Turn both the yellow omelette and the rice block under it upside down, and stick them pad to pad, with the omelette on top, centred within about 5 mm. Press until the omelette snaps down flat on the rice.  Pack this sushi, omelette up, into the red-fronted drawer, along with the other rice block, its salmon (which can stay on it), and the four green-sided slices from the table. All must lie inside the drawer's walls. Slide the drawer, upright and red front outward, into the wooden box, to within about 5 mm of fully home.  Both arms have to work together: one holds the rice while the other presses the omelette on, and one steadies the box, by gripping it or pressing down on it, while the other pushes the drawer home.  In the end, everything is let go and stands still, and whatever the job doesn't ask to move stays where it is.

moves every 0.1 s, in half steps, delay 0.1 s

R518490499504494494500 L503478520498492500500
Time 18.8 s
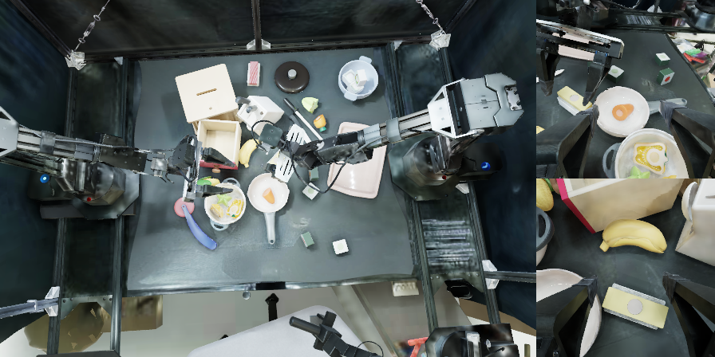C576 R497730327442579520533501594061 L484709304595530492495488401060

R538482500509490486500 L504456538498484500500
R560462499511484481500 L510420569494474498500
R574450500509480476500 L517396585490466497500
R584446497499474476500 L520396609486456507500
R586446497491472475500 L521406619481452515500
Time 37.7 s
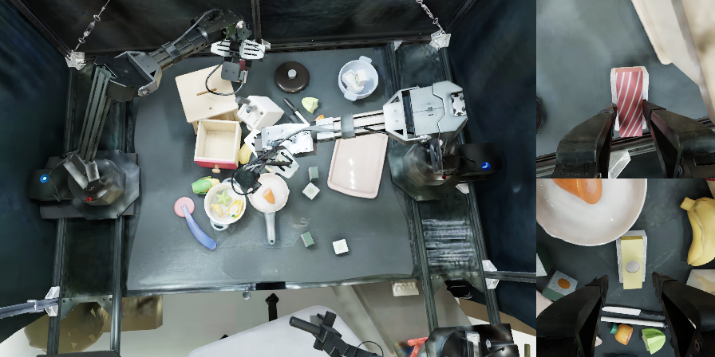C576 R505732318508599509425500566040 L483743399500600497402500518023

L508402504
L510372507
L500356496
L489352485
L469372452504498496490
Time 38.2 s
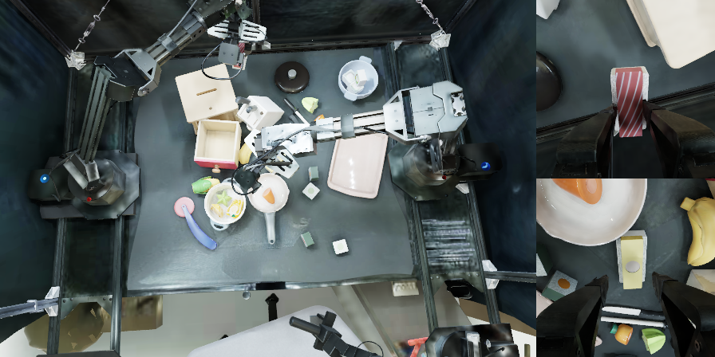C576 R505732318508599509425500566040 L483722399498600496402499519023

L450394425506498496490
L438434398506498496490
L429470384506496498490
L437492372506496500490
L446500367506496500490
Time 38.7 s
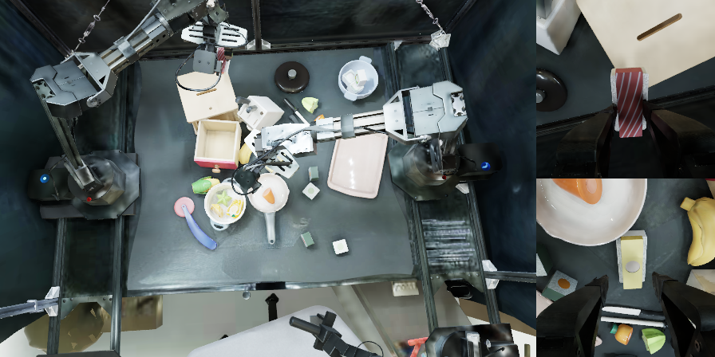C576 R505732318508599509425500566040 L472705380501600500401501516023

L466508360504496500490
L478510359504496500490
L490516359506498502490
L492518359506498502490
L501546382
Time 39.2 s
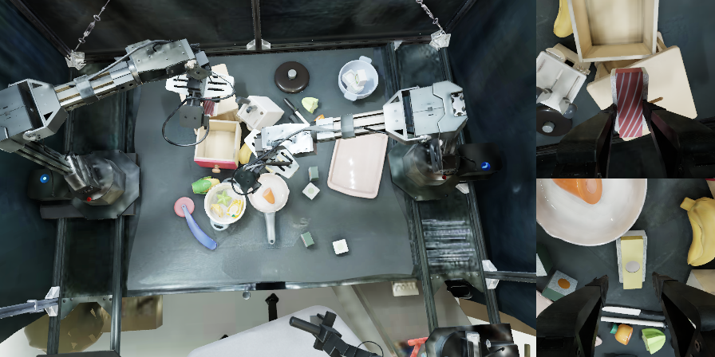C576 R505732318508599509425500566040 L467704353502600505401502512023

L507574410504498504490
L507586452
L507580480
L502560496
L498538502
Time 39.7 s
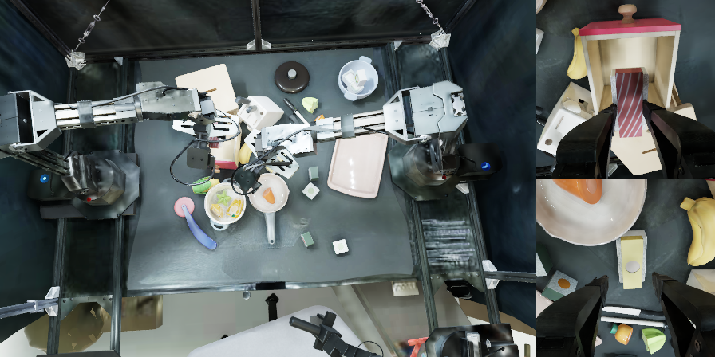C576 R505732318508599509425500566040 L469715334504600508401503512023

L496524502
L494522502
L494522502
L494520502
L496514502
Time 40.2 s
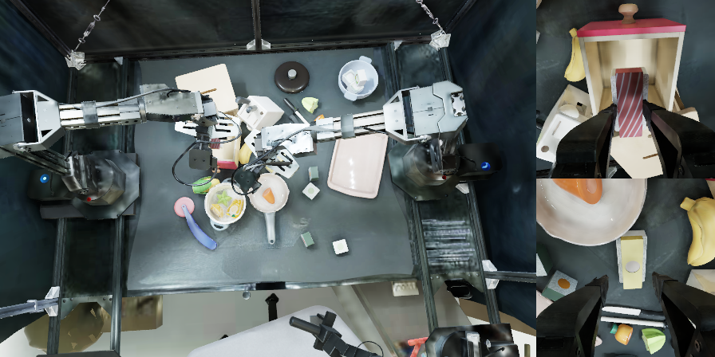C576 R505732318508599509425500566040 L469717335502600508401502512023

L496510502
L498506500
hold
hold
hold
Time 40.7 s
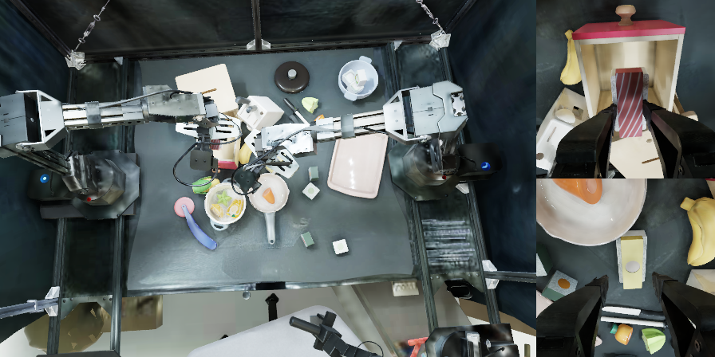C576 R505732318508599509425500566040 L469719335501600508401500511023

hold
R498512498500498500500 L502514500495500484490
R494526496500496500500 L504530498492502469490
R492542494 L510548501491502455490
R494558496502496496500 L514560501489502447490
R498556496502496496500 L518570503492500461490
R500548494 L518572507497496480490
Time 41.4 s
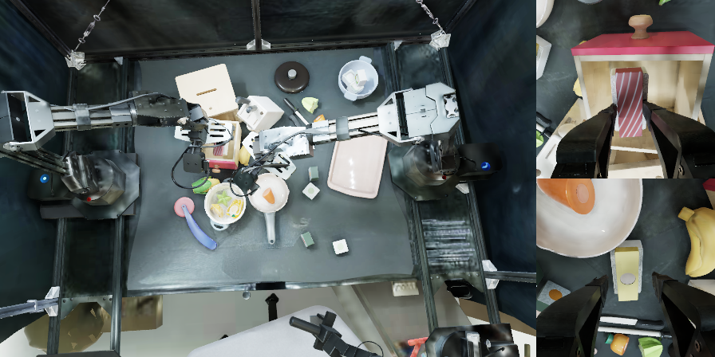C576 R503737318507599510424499565040 L471730333525597501404525514023

R504532494 L516562505498498492490
R506522496 L512552503
R508516496 L508528502
R508514496 L502512504
R510514497 L500502502
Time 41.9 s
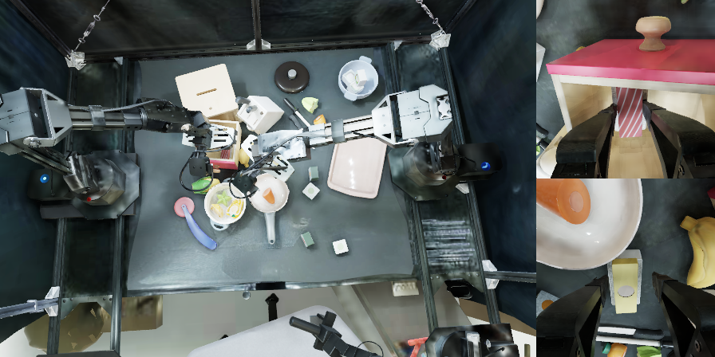C576 R502740318507599510424499565040 L474740334531595500406531513023

R508514496
R506510496
R504506498
L498502504
hold
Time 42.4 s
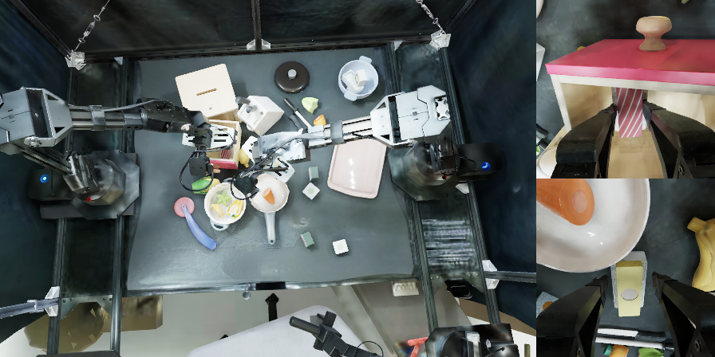C576 R503742317508599510423500564040 L474740334531595500406531512023

hold
hold
hold
R500502500500500500460 L500500500500500500514
R500502498500500500460 L500500500500500500508
R502500500500500500475 L500500500500500500505
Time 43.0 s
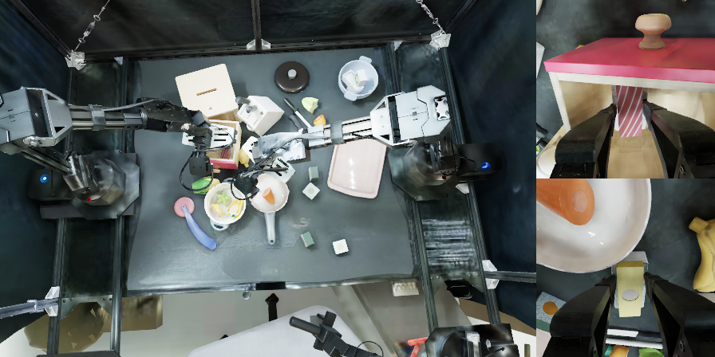C576 R503742317508599510423500564024 L474740334532595500406531512028

R500498500500500500477
R500498498500500500477
R500498500500500500477
R500468500 L496470498
R500436500 L492438498
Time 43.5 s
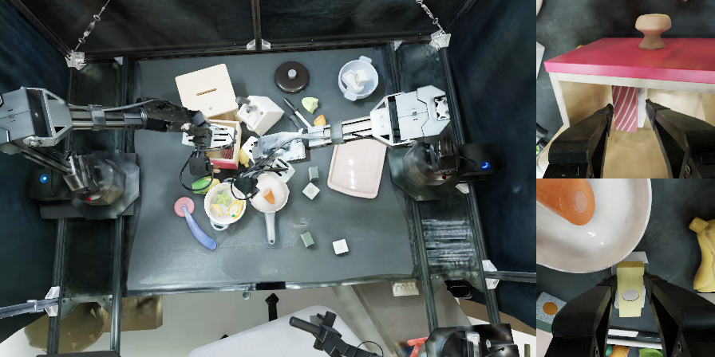C576 R503742317508599510423500564023 L474740334532595500406531512031

R494406496497508524490 L490390497
R485384489493516550490 L494356500
R485400485488524565490 L509370490499474474500
R489420485484526571490 L523396479497452454500
R491434485480528573490 L538428470489444439500
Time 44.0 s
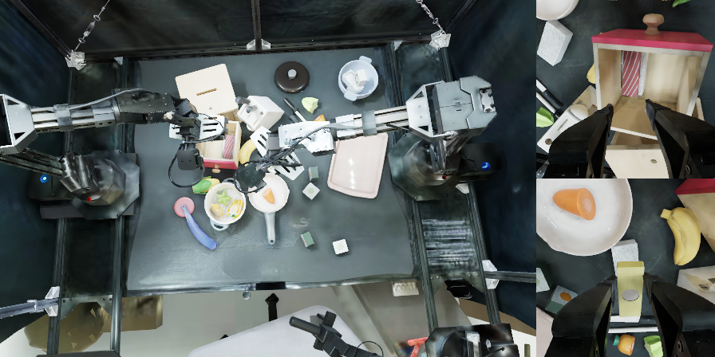C576 R503725316485599506432485572023 L472719333537593502407537502031

R489436487478528573490 L540454460482448435500
R491438489476528571490 L540466460472448434500
R491436487472528571490 L540468460464450432500
R493436488468528570490 L540468458454454433505
R491434485466526572490 L540468458448460433505
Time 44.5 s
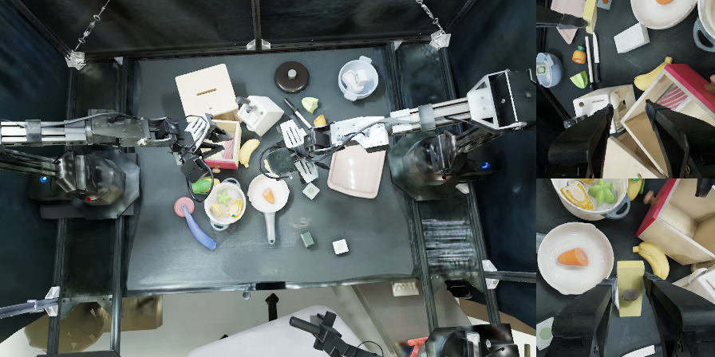C576 R501710313437577497461471587023 L480710326573567511443569456031

R493432484464522570490 L540468458440462434508
R493432484462520570490 L540468458434468436505
R495434484464514566490 L543468454431478438507
R495434484464512562490 L541468452429484440505
R497446488469508550490 L539472452429490444500
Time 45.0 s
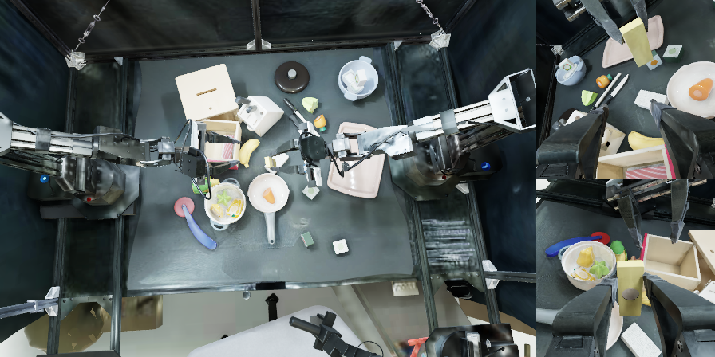C576 R500694310406534493488485598023 L489703319594531512495549413042

R499464490476506537490 L535472456431496446500
R498484496487502519490 L528476464444500457500
R498498498494500508490 L522480469458502466500
R496506500 L511490479477502481500
R496508504 L507492486491502489500
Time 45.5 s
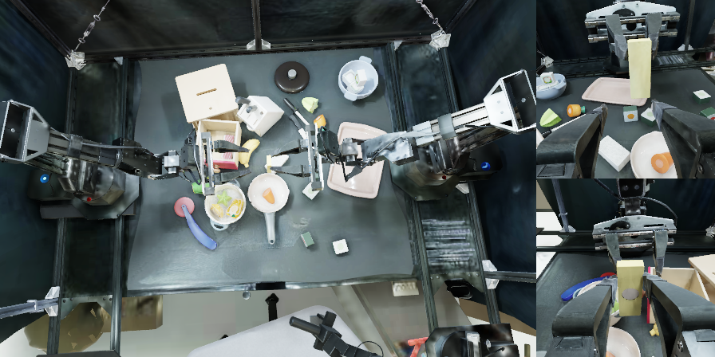C576 R501686308401513492492497600023 L495699313599505509509507401043

R496508504 L503494490
R498506502 L503494490
R498504504 L503494490
R498502504 L503496490
L502496492
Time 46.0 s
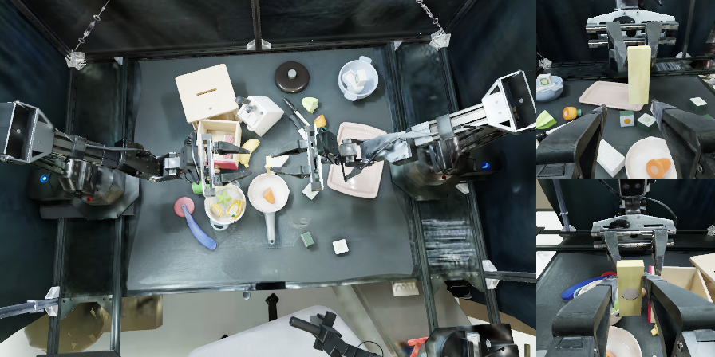C576 R501687308401513492491497600023 L496698312600501509509503400043

L502496494
L502496498
L502496498
L502496500
hold
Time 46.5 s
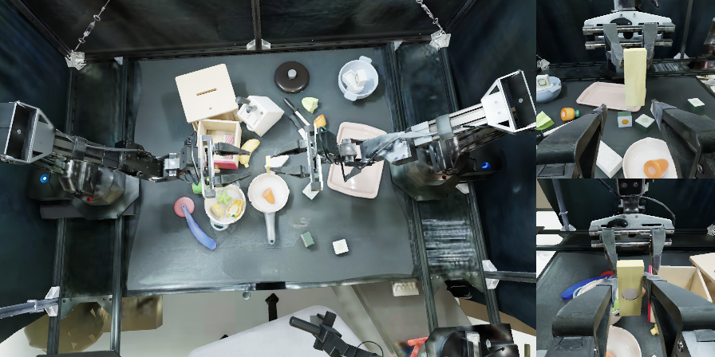C576 R501687308401513492492497600023 L496698311600501509509502400043

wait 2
L510498499
L518498495502500496500
L529498492502502494500
L537498490502502492500
L539494492
L538492496
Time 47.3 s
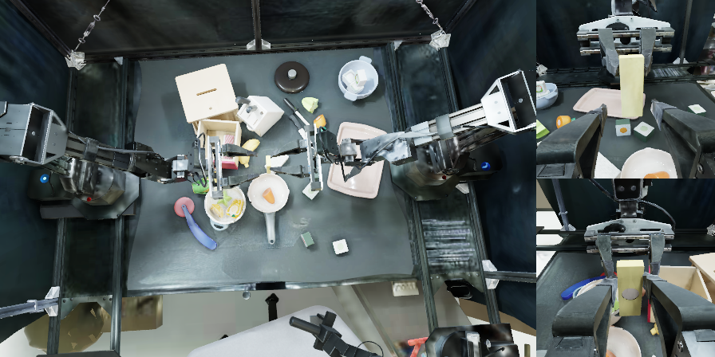C576 R501687308401513492492497600023 L501698310600497508508503400043

L530494498
L524496501
L514498501
L506498502
hold
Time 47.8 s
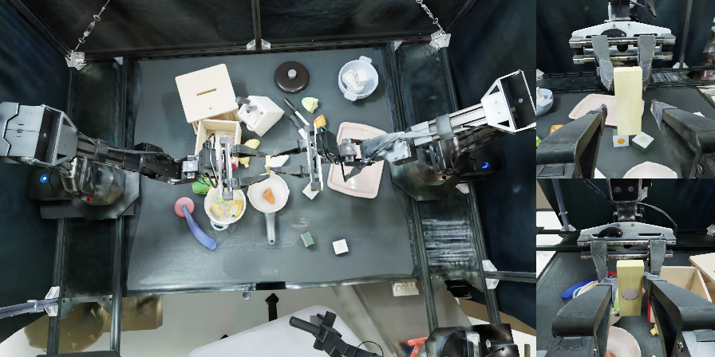C576 R501687308401513492492497600023 L507697309600496507508502400043

hold
hold
L500500502502498500460
L500498502502500500460
L500498500502500500471
L500498500500500500476
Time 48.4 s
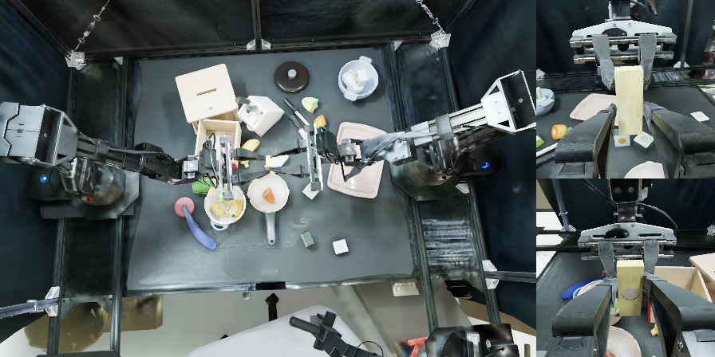C576 R501687308401513492492497600023 L507697309600496508508503400025

L500498498500500500476
L500500500500500500477
R500500500500500500516
R500500500500500500516
R500500500500500500513
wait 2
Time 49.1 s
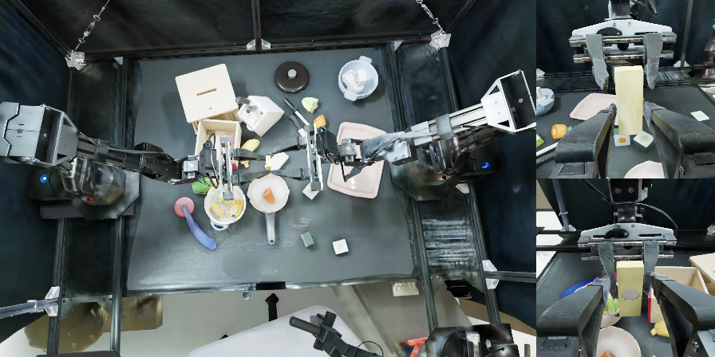C576 R501687308401513492492497600038 L507697309600497508508503400025

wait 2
R526504501502500496500 L476494501500500504490
R552506507507500490500 L452486499498500508490
R549530513520498471500 L442470501495502518490
R535554518531494454500 L446456501490504527490
R517570523536490440500 L452446501490504535490
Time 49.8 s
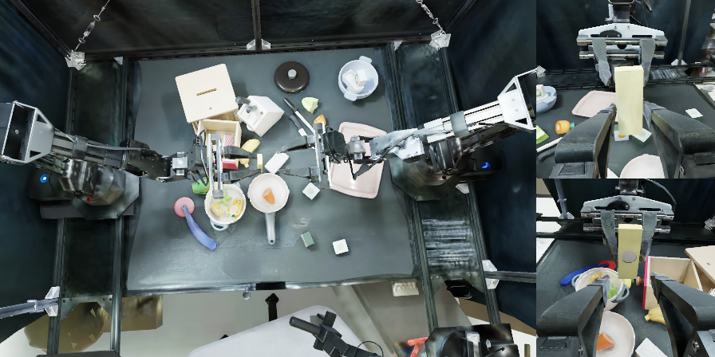C576 R506689309403523492490491599038 L501691309600502507507502400025

R504564526538488438500 L456442505490502539490
R501560524540486438500 L463434508490502541490
R501560524538484436500 L465430508490502541490
R501560522534482436506 L465430508491502546490
R501558520530482436506 L463428508493502548490
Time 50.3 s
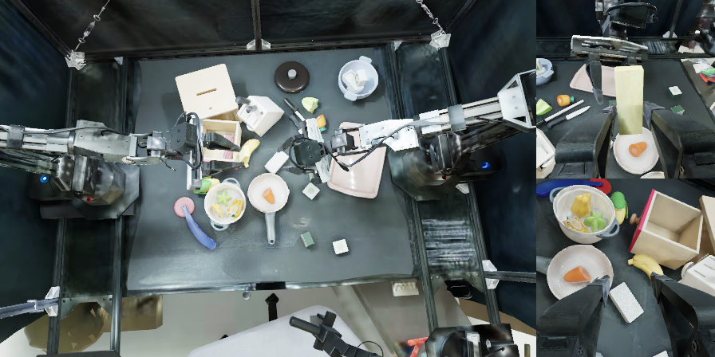C576 R506704313422562497474472592038 L492680309596529503504497400025

R501554520528480435506 L463428508497502550490
R501552520528478435500 L463428508497502552490
R501552522526478433505 L463428508497500554490
R503550522524480433500 L465434508497500558490
R503546520522480433505 L467438508497500556490
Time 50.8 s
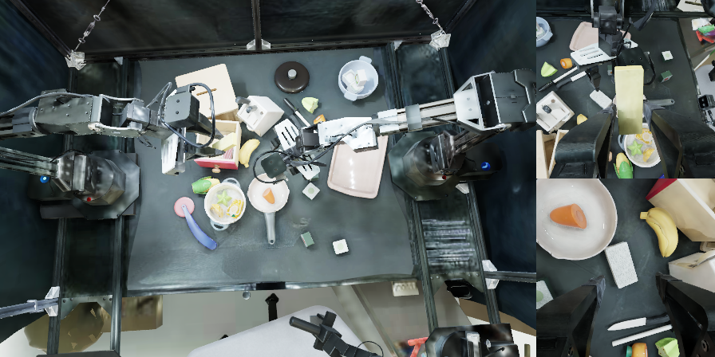C576 R506720318466594507444474578048 L482662310576565500504495400025

R503544516520478433500 L467438508499500556490
R503542514518480437500 L470442506499500552490
R503538510515482441500 L470444506499500550490
R504538502511486457500 L474452506500498542490
R504538500508488470500 L476458507500498536490
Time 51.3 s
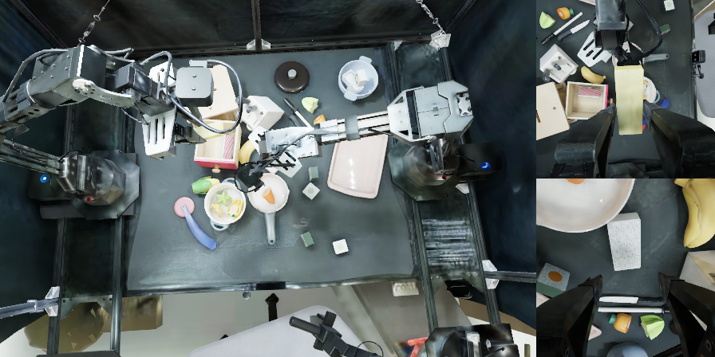C576 R507733323511597519427495568051 L474648310545589498504496400025

R502520496505492486500 L482468505500498528490
R502504494502494494500 L486476505501498522490
R500492492 L492490504499498512490
R500492492 L496498504500498506490
R502492492 L500502504
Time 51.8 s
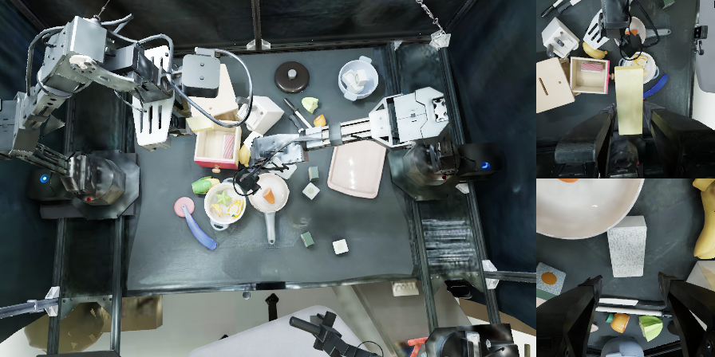C576 R508738323519596522425500566051 L470642311531595499504498400024

R502492492 L502504504
R500492494 L502506504
R500494496 L502506502
R498494500 L500504502
R498494500
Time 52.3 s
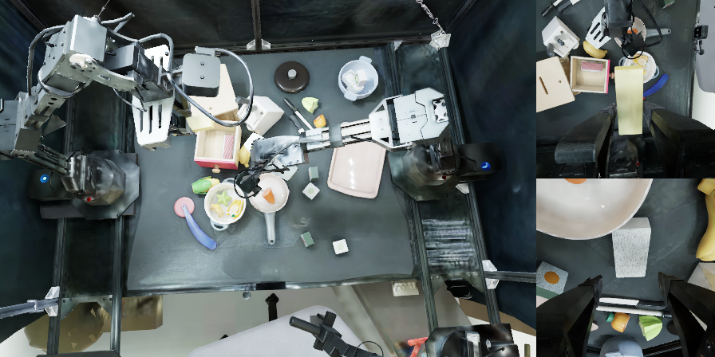C576 R508738322520595523424500565052 L470642311530595499505498400024

R500494500
R498494500
R498494500
R498496500
R498496500
hold
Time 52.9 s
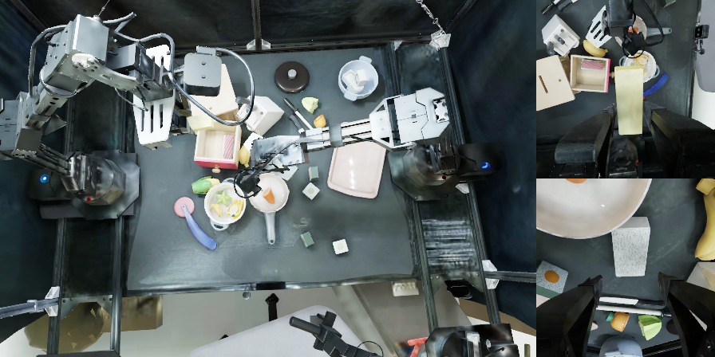C576 R508738322520595523424500565052 L470642311529596499505498400024

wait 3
R502514500
R504526500
R506544500
R508558500
R508560500500502494500
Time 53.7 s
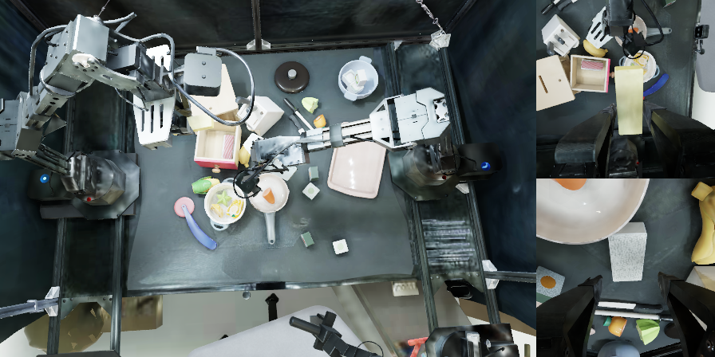C576 R507739322517596523423499564052 L470642311529596499505498400024

R510556501500502492500
R512540501500502492500
R514530503500502494500
R514524503500502494500
R514522503500502494500
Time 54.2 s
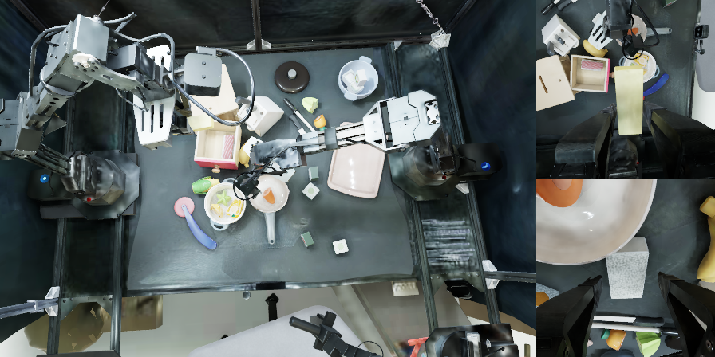C576 R506745322517596522423499563052 L470642311529596499505498400024

R514520503500502494500
R514520503500502494500
R510516503
R508512502
R504506502
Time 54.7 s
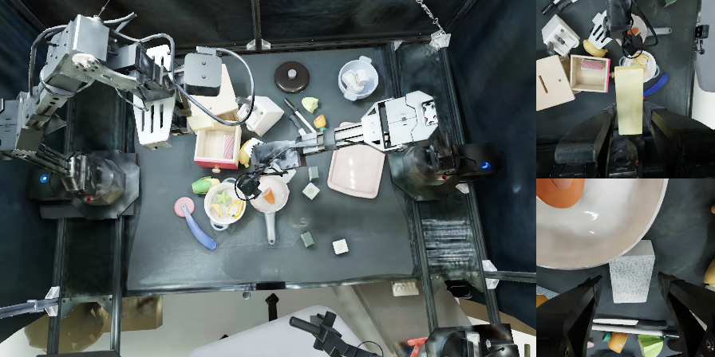C576 R508747322519596522423500564052 L470642311529596499505498400024

R502502502
hold
hold
hold
R500500500500502500460
R500500500500502500460
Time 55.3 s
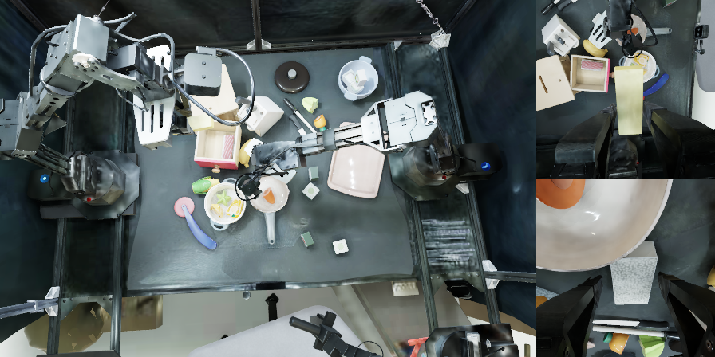C576 R508747322519595522423501564052 L470642311529596499505498400024

R500500500500500500462
R500500500500500500465
R500500500500500500465
R500500500500500500465
R502470506
R503444510
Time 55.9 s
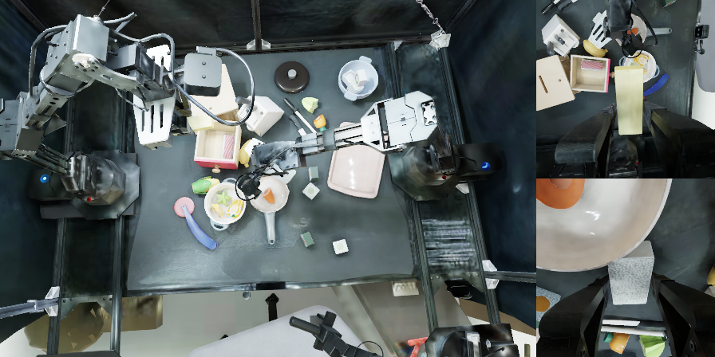C576 R508747322520595523423501564036 L470642311529596499505498400024

R496410508497500518490
R482384505494502540490
R472396492491504558490
R471422482488504567490
R467440474486506571490
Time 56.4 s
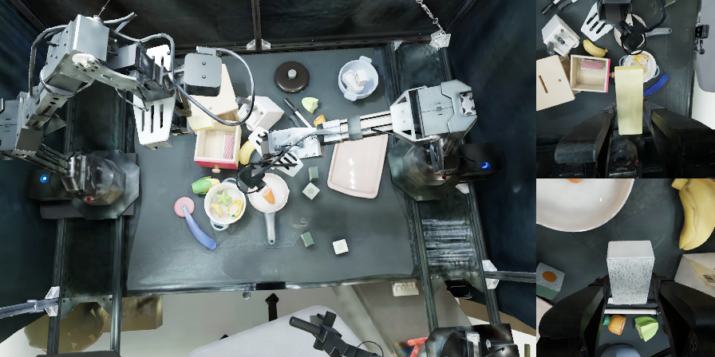C576 R506731322500598519426487566036 L470642311529596499505498400024

R466442472484508573490
R468442468480508573490
R466442468478508573490
R466442466476506571490
R464440466474506571490
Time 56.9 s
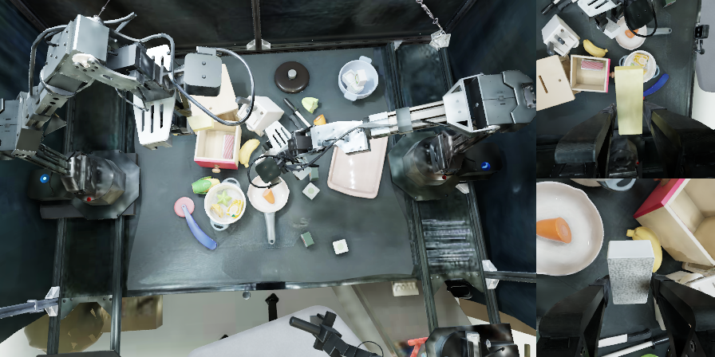C576 R498718316450586507444462573036 L470642311529596499505498400024

R464436466470508570490
R464436464468508570490
R464432468466506570490
R464428466466504570490
R464418470466502570490
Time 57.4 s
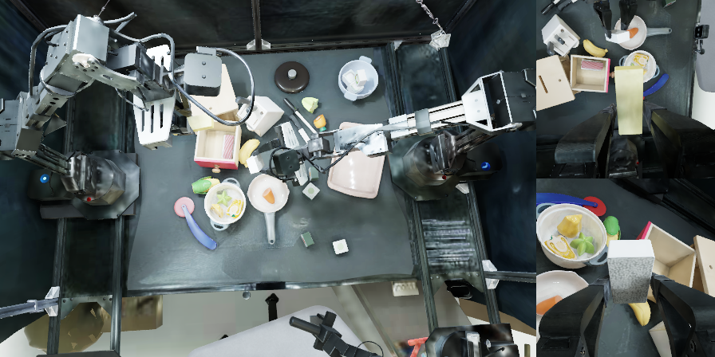C576 R491703311414550495471458586035 L470642311529596499505498400024

R463416478466502568490
R465414486466500566490
R464414492468500566490
R466414496470498566490
R464408498470498568490
